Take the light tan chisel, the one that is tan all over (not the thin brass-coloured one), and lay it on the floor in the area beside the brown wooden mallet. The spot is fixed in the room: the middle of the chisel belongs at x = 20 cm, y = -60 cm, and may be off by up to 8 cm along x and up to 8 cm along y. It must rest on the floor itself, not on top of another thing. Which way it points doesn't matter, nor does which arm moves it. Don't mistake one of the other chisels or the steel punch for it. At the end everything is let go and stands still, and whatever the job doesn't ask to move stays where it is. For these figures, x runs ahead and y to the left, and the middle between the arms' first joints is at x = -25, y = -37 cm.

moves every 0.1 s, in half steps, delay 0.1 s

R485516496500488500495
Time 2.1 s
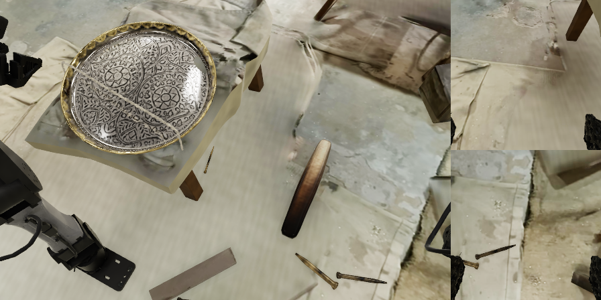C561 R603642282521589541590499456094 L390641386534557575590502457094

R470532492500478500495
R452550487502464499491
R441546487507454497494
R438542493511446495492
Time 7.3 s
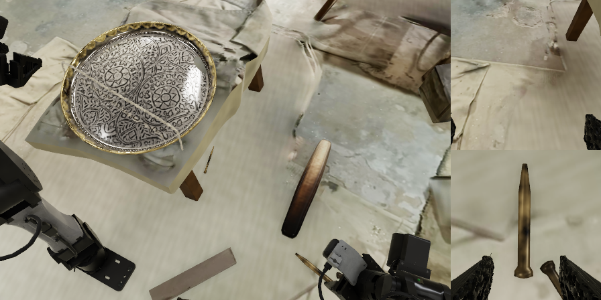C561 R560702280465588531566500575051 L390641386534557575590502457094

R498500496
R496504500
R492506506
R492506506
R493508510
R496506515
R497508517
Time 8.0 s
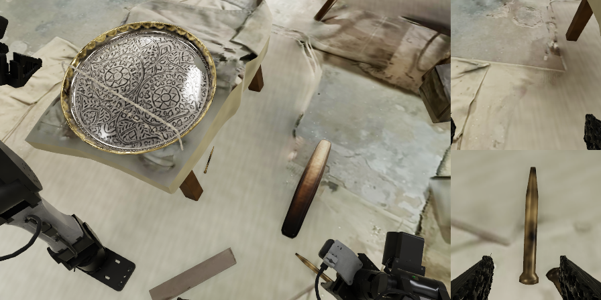C561 R558703280463589528564502577051 L390641386534557575590502457094

R497508517
R497508519500506500500
R498508516500506500500
R499510518499506498500
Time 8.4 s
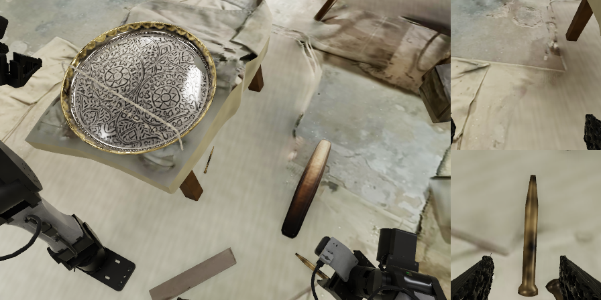C561 R556704282462589527563503577051 L390641386534557575590502457094

R500508520501506497500
R500506520501506497500
R502508519501506497500
R503508521503508497500
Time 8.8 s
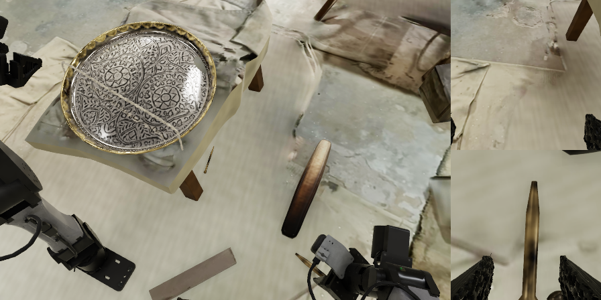C561 R555706283462589527563504577051 L390641386534557575590502457094

R505508520503506497500
R503508521503506497500
R504512518500506496500
R503512516500506496500
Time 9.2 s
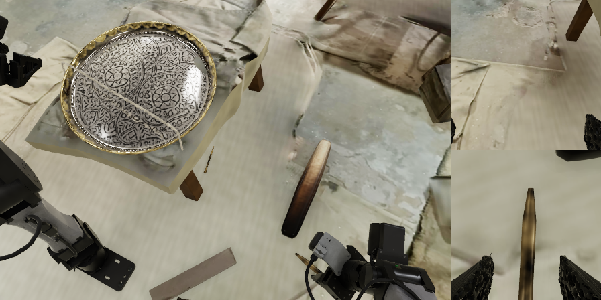C561 R554707285461588527563504578051 L390641386534557575590502457094

R504512518500508496500
R506514519502508495500
R507514516502508495500
R508516514502508495500
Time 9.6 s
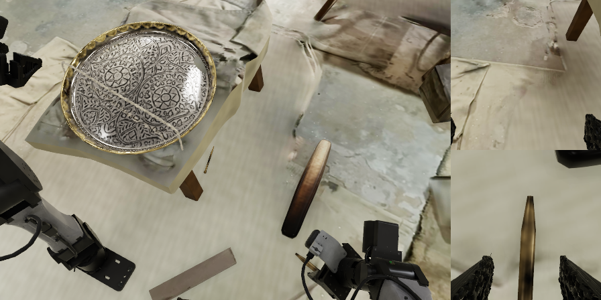C561 R552708286461588527563505578051 L390641386534557575590502457094

R508518514502506495500
R509518511502506495500
R511520510502506495500
R511518510502506495500
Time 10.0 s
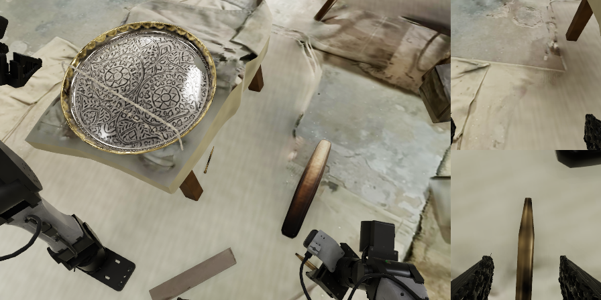C561 R552710287461588527563505577051 L390641386534557575590502457094

R511520510502506495500
R511522510502506495500
R511526506499506494500
R500500500500500500500
